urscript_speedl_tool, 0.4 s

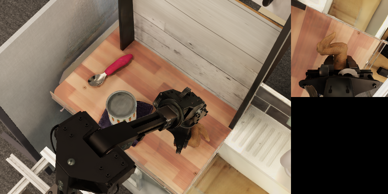R 76 819 291, -2 100 -3, -25 -3 -97, 23. Camera 887, 0 91 42, 100 0 0

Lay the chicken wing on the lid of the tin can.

speedl(in_tool([-0.136, -0.031, -0.091, 0.02, -0.01, 1.23]), a=5)
rq_move(166)
